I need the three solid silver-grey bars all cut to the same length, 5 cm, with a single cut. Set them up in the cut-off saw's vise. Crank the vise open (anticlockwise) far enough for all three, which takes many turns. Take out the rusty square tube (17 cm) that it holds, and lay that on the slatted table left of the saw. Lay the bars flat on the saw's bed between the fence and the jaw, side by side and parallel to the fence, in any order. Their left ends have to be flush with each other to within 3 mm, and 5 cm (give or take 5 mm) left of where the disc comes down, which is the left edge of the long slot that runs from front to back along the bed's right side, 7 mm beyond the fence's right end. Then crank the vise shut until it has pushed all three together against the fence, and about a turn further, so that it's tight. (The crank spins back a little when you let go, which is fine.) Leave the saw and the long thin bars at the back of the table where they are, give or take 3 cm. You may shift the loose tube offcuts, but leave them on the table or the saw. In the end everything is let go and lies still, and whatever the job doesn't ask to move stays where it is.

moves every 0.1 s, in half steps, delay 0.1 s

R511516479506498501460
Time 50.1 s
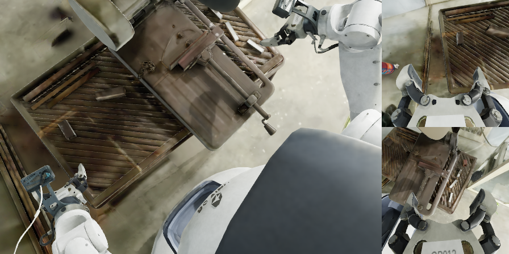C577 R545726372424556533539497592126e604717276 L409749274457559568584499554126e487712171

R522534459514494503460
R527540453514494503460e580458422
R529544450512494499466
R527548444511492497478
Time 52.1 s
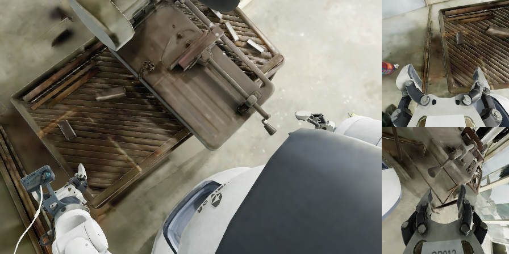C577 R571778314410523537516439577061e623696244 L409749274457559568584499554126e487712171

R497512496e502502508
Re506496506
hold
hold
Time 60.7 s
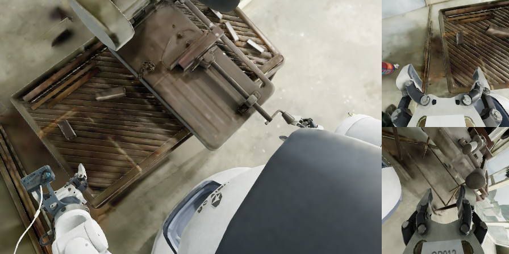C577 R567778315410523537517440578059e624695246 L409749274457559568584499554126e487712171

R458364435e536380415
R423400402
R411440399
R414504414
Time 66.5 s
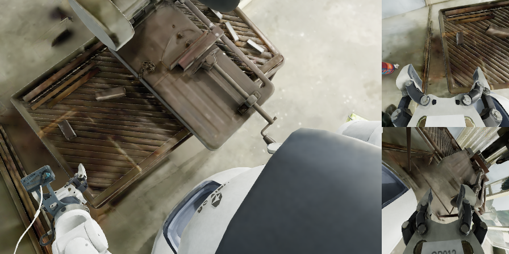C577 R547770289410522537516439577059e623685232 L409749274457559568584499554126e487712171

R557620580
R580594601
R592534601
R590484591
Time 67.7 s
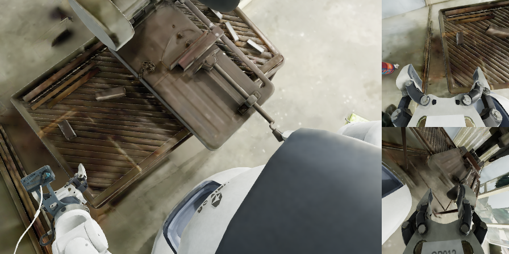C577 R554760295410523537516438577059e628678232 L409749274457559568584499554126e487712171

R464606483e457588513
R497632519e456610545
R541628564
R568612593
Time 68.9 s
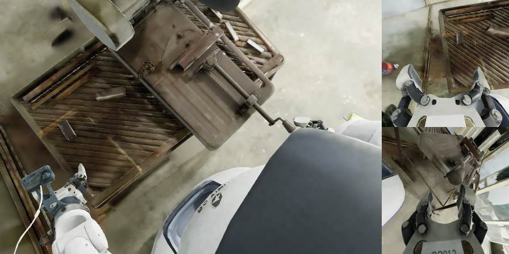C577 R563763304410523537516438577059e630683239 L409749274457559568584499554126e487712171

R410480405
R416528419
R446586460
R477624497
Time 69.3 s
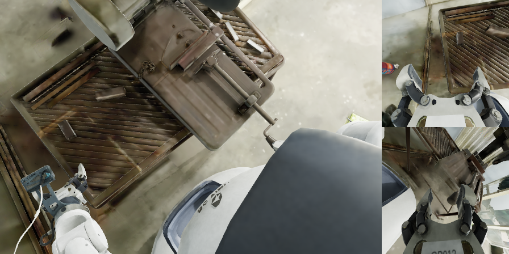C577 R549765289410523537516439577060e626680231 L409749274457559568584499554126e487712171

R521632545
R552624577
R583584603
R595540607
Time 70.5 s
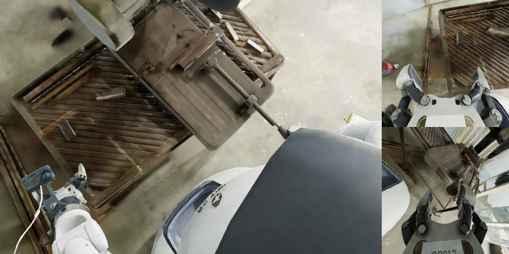C577 R559760298410523537516438577059e630678235 L409749274457559568584499554126e487712171

R432564441
R458604478
R503630529
R535634562
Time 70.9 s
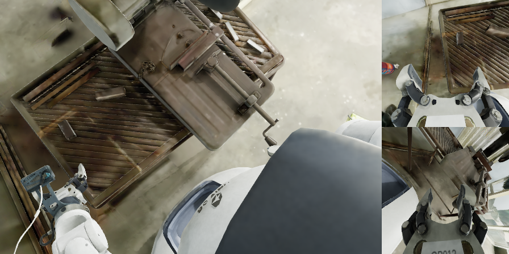C577 R548777289409522536517439578060e622689234 L409749274457559568584499554126e487712171

R532582551
R509528521
hold
hold
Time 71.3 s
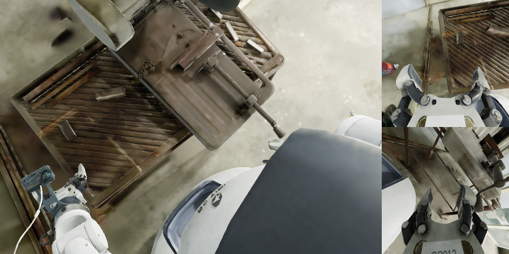C577 R552788296410523537517439577060e619699242 L409749274457559568584499554126e487712171

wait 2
R530500486501500498492
R560502473501500498492
R584478508498498495495
R588448551498496492500
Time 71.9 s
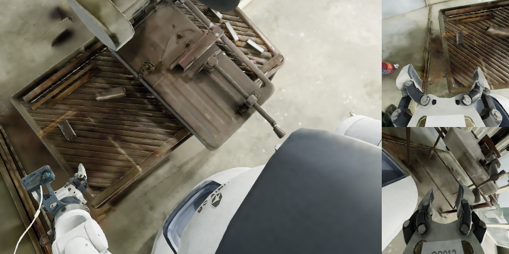C577 R560787293410523537516439578053e621697242 L409749274457559568584499554126e487712171

R586426577502494492500
R580422579502494492500
R562422587500490487500
R545424594500486482500
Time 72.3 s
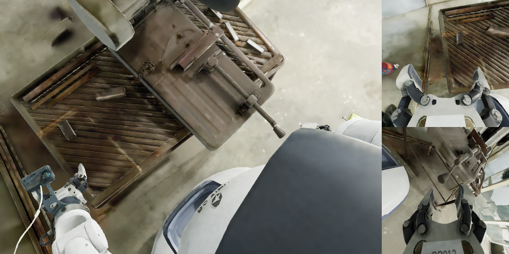C577 R576773308410528533510439579053e632686248 L409749274457559568584499554126e487712171

R497436605502478474500
R456450608501472464500
R430448610501470464500
R429452607501468464500e508502592
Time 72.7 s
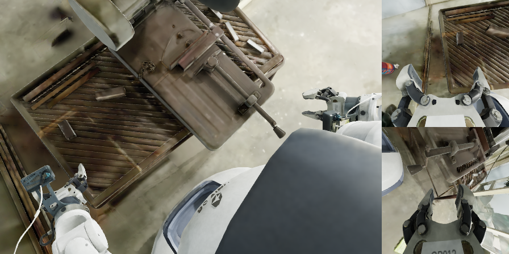C577 R573762333416552517480442579053e640676264 L409749274457559568584499554126e487712171

R423458606501470469500e493520603
R417460614503476472500
R408472605503478477500
R407486598503482481500
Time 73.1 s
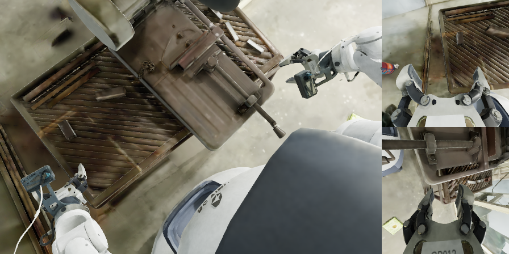C577 R559756351426568503456449574053e639676285 L409749274457559568584499554126e487712171

R406498593500486482500
R406502593500486482500e419420674
R408502592502486483500e409500621
R418508604503486477500e386572578
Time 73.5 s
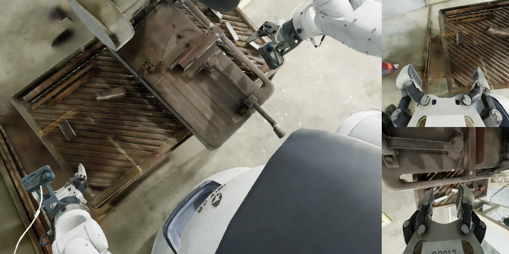C577 R540756368434575495444455569053e627674313 L409749274457559568584499554126e487712171

R399498605500488482500e370590569
R379486608500488487500e351570580
R400480583503490490500e381540566
R430474556505494496500e425512544
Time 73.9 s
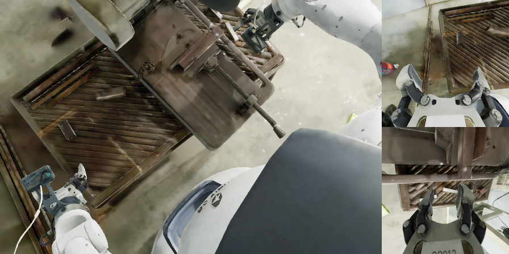C577 R531760380443581491435462566053e613683322 L409749274457559568584499554126e487712171

R469478524
R503500504
hold
hold
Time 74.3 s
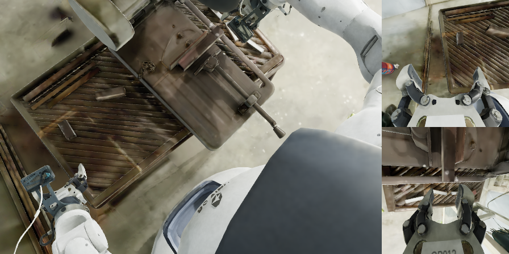C577 R524757385443582491434461564053e604684327 L409749274457559568584499554126e487712171

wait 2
R488510498496500498500
R475520496496500495500
R466520491492500494500
R469518490491500491500
R475516491490500488500
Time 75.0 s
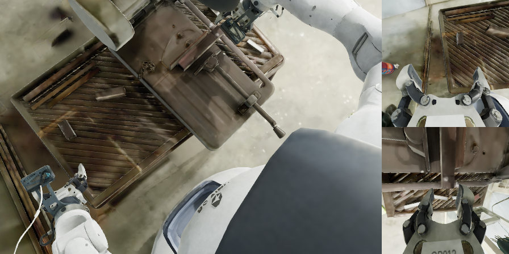C577 R520761383446583488433466567053e600684330 L409749274457559568584499554126e487712171

R478512491489500487500
R484510492490498485500
R487508491491498484500
R495504497495498488500
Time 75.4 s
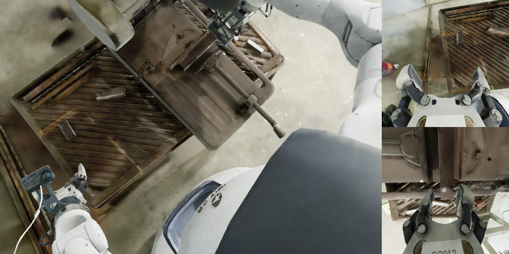C577 R514764380454586479431480570053e592676336 L409749274457559568584499554126e487712171

R502500505
R503498504
hold
hold
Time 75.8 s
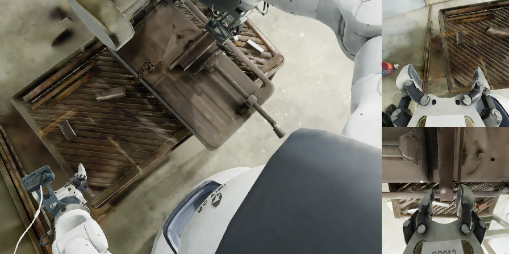C577 R515764380456587479430482569053e589673338 L409749274457559568584499554126e487712171

hold
R498500499500500500460
R498500499500500500460
R498500499500500500462
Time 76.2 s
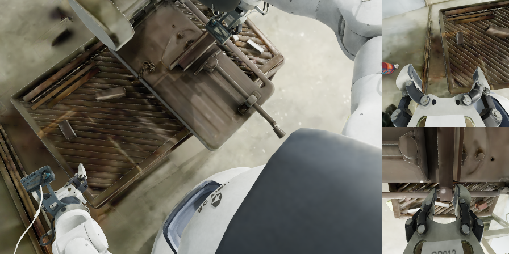C577 R515763380456587479430482569035e589673338 L409749274457559568584499554126e487712171

R500500500500500500470
R500500500500500500470
R500500500500500500470
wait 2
R502488496511500513490
R506476494521498525490
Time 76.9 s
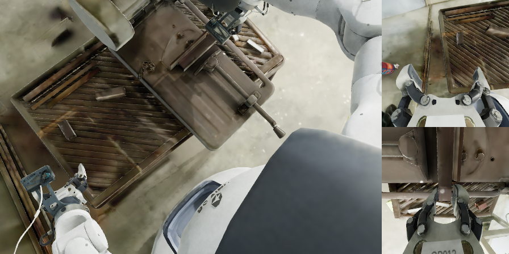C577 R515763381453587482431477568031e593672337 L409749274457559568584499554126e487712171

R511464488523498530490
R510458485522496532490
R511456483517496527490
R512458486515498524490
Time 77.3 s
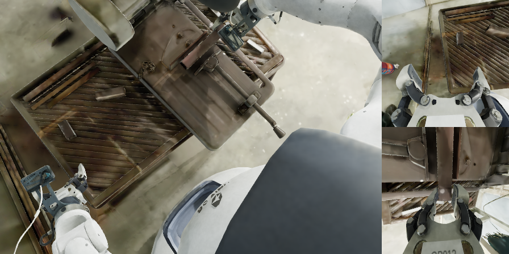C577 R516756379438578493436454562031e606669333 L409749274457559568584499554126e487712171

R505474491509498514490
R503492495
R497496501
R497498501
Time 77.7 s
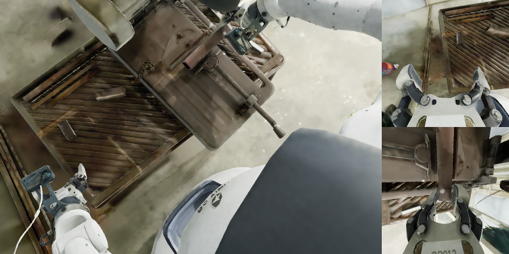C577 R517752378432573496439446559031e612667330 L409749274457559568584499554126e487712171

R498498504
hold
hold
hold
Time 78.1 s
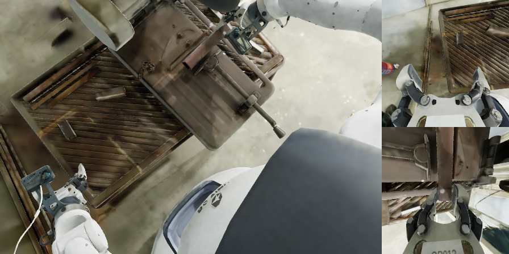C577 R517751378432573496440446559031e612667330 L409749274457559568584499554126e487712171

hold
R487490473496504498490
R474480443492508494490
R455474406489508492490
R444472389485510490490
R431488382482512491490
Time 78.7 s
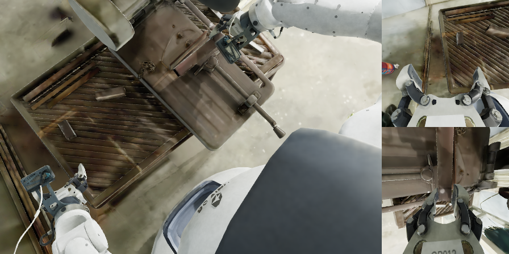C577 R511748366436576498442454567031e614666329 L409749274457559568584499554126e487712171

R424504387482514491490
R420520390482514488490
R418526393480516487490
R418530395479518489490
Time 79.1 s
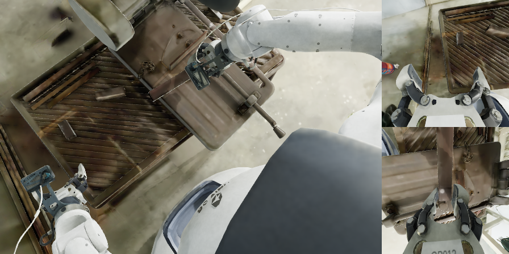C577 R494751343443582495450471582031e605673332 L409749274457559568584499554126e487712171

R418534398482518488490
R420542399482518488490e415578493
R421546401481518490490e412582483
R424552403479522489490
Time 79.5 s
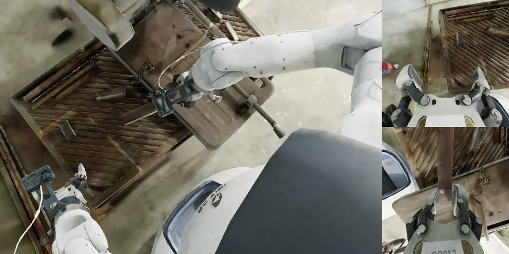C577 R478759323449586492462486591031e588686332 L409749274457559568584499554126e487712171

R426554409480520487490
R447560433487512491490
R470566459491508495490
R493564483496504495490e483534473
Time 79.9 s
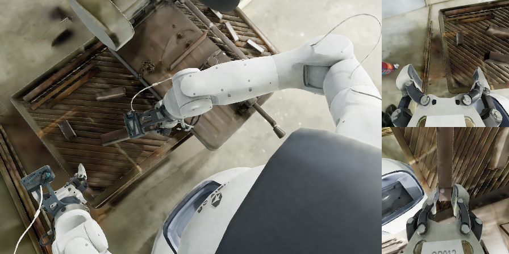C577 R466771309453588488472498596031e574697327 L409749274457559568584499554126e487712171

R501556494e493528476
R502530496
R503510499
hold
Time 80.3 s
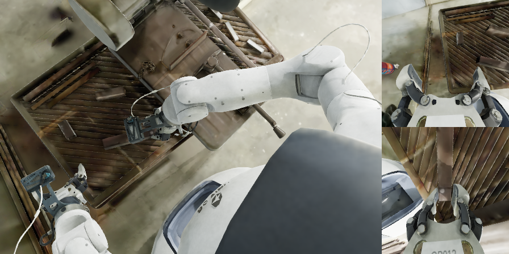C577 R467778308455588488473499596031e572700324 L409749274457559568584499554126e487712171

hold
hold
R499500497500500500516
R501500498500500500516
R501500498500500500513
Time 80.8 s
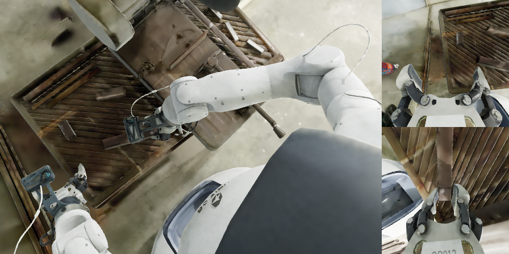C577 R466778308454588488473499596043e572700324 L409749274457559568584499554126e487712171

hold
hold
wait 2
R510472503
R520442506
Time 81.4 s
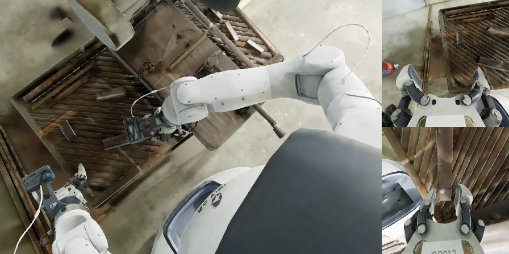C577 R467777308455588488473499596045e573700324 L409749274457559568584499554126e487712171

R544422523503508504500
R570420535503516506500
R595432543502522505500
R603438545502524505500e619452497
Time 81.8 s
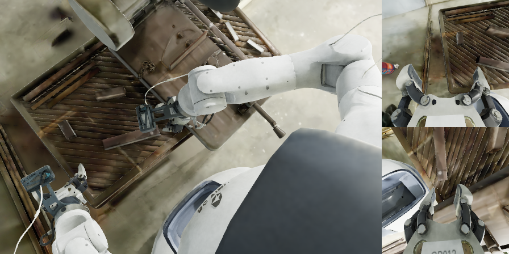C577 R479763314452588493481497598045e586693328 L409749274457559568584499554126e487712171

R603458562503526504500e615446488
R602476572500528504500
R602490586499530502500
R602496590500530500500
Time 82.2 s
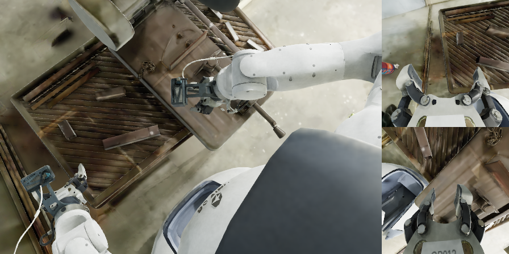C577 R502755330449586504504497600045e610678326 L409749274457559568584499554126e487712171

R599498591502528501500
R601498592500528500500
R602500593500530500500
R603500596503530499500
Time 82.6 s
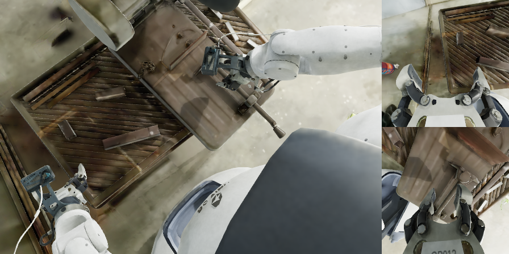C577 R520754346449585514522498597045e621663324 L409749274457559568584499554126e487712171

R605500592501530498500
R604500594498530499500
R578510600500528500500
R552518607503528499500e491512509
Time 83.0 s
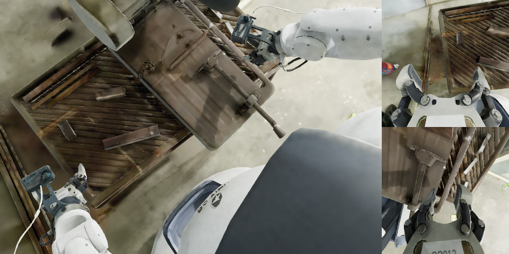C577 R541754368453585525545498589045e625653321 L409749274457559568584499554126e487712171

R500528595501524503500
R462536584501518503500
R442536576499514502500
R439532581501514503500
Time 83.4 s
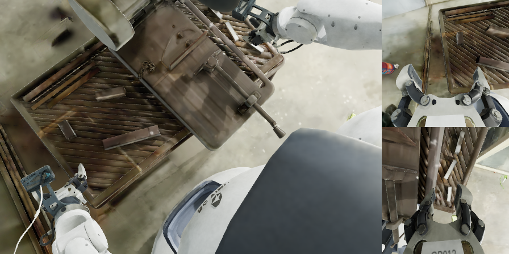C577 R538762384457585531556498583045e619666324 L409749274457559568584499554126e487712171

R438530583502516505500
R440532579500516504500
R445528573501514503500
R451524567501512503500e422562506
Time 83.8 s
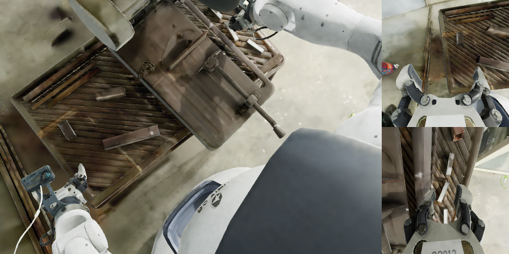C577 R527768398459584535563499577045e608681326 L409749274457559568584499554126e487712171

R473514538501506503500e454538501
R491502513
R502498505
hold
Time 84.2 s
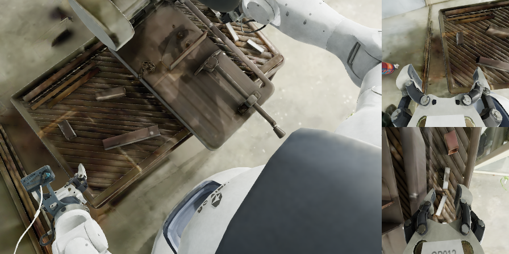C577 R522771404459583537566499575045e600688327 L409749274457559568584499554126e487712171

hold
R503520504500502500486
R505540507500502500486
R505544503498500499492
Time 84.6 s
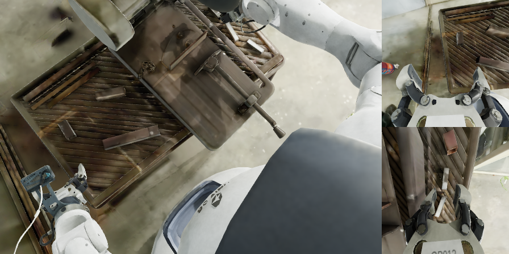C577 R522773405459583538567499575037e599689327 L409749274457559568584499554126e487712171

R504538502
R501518503
R500506500
hold
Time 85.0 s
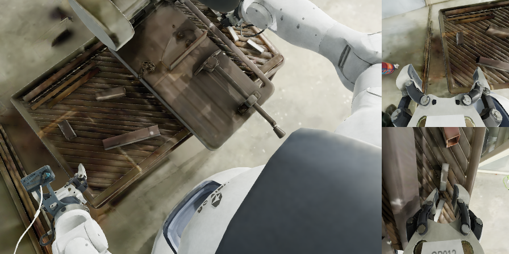C577 R523779405459584537567499575033e596692327 L409749274457559568584499554126e487712171

hold
R499500502500500500468
R499500502500500500468
R500500500500500500481
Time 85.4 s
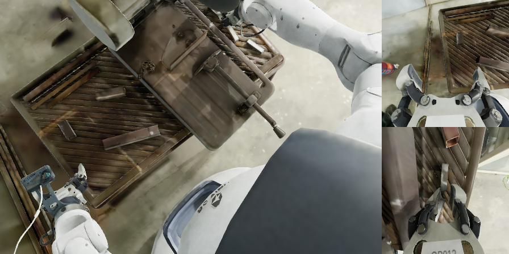C577 R523779406459583537567499575013e596691327 L409749274457559568584499554126e487712171

R500500500500500500488
R498500499500500500488
R500500500500500500488
R500470500
R500442500
R496428503
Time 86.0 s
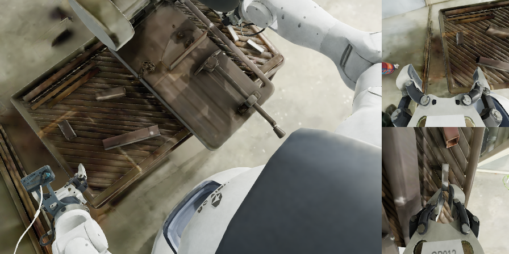C577 R523776405460584537567499574013e597690327 L409749274457559568584499554126e487712171

R496432500
R496458500
R496482503
R497496501
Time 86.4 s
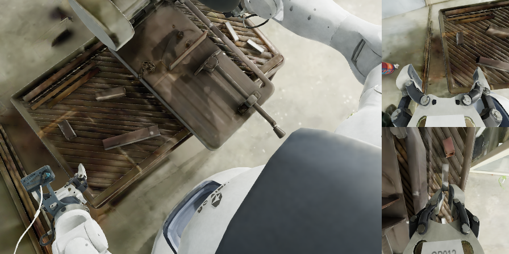C577 R523765405460584537567499575013e602686328 L409749274457559568584499554126e487712171

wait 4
R506494492506482501490
R514490482513464500490
R529492475517454498490
R529492466519446499490
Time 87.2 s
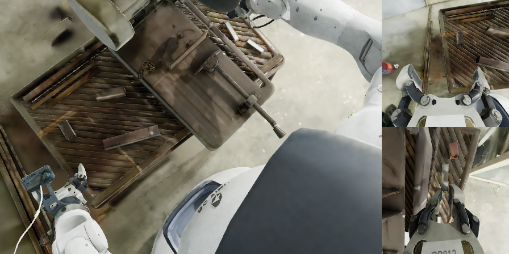C577 R524763404452580535552494585013e606683327 L409749274457559568584499554126e487712171

R532490465519444499490
R532490465518444496490
R531490467520444497490
R531490467519444499490
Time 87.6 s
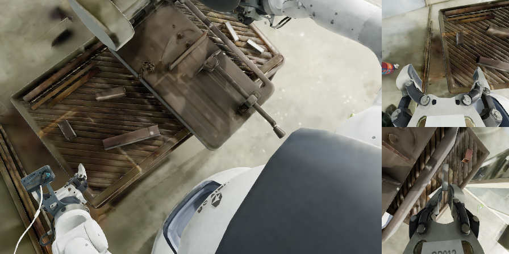C577 R529759396438576522507477597013e613675326 L409749274457559568584499554126e487712171

R533492468517444498490
R534490470519446499490
R509490475520446501490
R486492479518446500490
